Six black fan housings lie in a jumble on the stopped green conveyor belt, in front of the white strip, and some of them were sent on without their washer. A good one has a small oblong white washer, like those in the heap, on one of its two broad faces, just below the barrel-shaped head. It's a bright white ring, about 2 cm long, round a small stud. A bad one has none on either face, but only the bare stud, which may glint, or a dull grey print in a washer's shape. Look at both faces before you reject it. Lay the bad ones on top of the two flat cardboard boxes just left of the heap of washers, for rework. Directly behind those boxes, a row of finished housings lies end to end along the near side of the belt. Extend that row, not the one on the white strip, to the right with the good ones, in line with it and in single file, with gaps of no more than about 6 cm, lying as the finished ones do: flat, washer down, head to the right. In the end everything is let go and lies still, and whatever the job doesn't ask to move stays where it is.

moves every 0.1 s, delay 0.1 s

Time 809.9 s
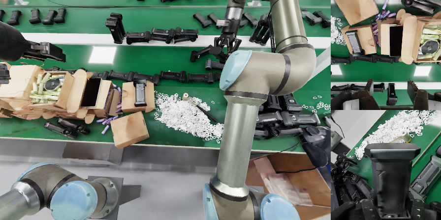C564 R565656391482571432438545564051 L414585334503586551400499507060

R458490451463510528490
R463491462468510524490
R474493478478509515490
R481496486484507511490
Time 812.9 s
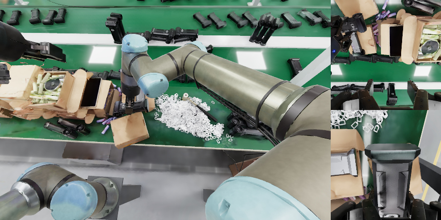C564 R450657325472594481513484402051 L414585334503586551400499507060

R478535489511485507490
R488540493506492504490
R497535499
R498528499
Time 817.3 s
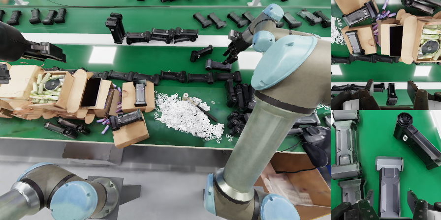C564 R580678415467594512522495597059 L414585334503586551400499507060

hold
hold
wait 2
R499507500
R497513500499499501500
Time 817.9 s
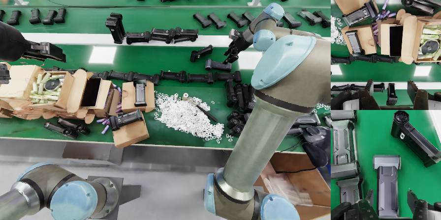C564 R580678416467594512523496597059 L414585334503586551400499507060

R491528501
R487537502
R485539503499500501500
R487534502
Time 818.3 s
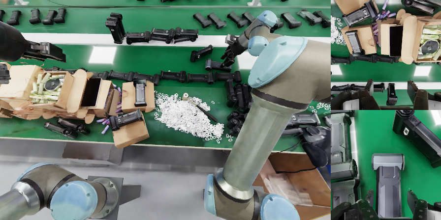C564 R578688417466593511522497597059 L414585334503586551400499507060

R491522502
R494513502
R497505500
R498502500
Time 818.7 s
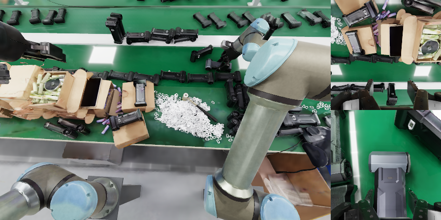C564 R575695417466593510523498597059 L414585334503586551400499507060

hold
hold
R499500500500499500460
R500499500500499500460
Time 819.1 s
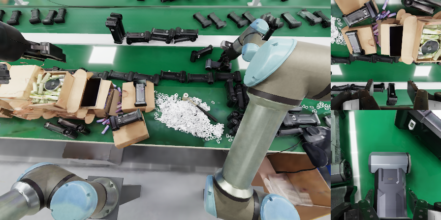C564 R575696417466593510523498597059 L414585334503586551400499507060

R500499500500500500460
R500498500500500500460
R500495500501500500460
R500493500501500500460
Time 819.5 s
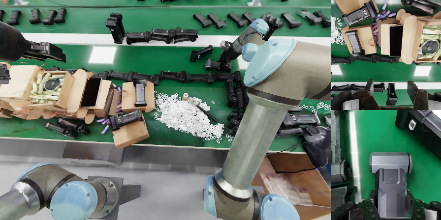C564 R574696417465593510522498597051 L414585334503586551400499507060

R498483498498500501490
R496476495495500503490
R487464487486500507490
R479460480480500511490
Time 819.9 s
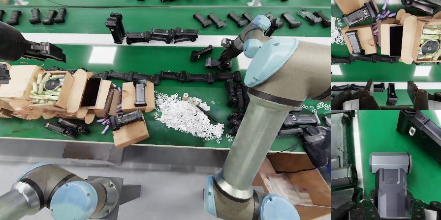C564 R573690415463593505522503597051 L414585334503586551400499507060

R468456470469501516490
R461461461462501519490
R455461457455503521490
R454462455454504521490
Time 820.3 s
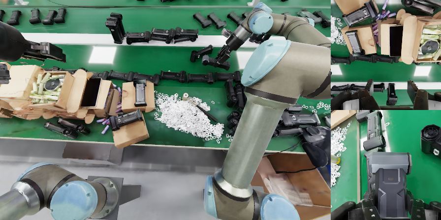C564 R562675404445579472519545587051 L414585334503586551400499507060

R453463455452506520490
R454463455452506519490
R455463457452506516490
R456463458453506514490
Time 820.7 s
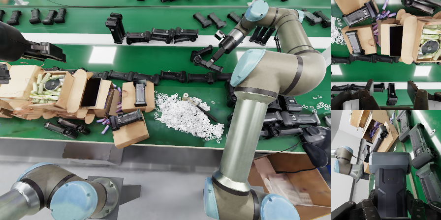C564 R547664390429541443508585551051 L414585334503586551400499507060

R462468465459506511490
R467473470465505509490
R478483480476504505490
R484488486483502503490
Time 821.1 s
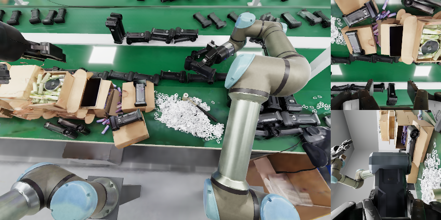C564 R532651375421494439495600497051 L414585334503586551400499507060

R494493494493501501490
R497495497
R500498499
R500498500
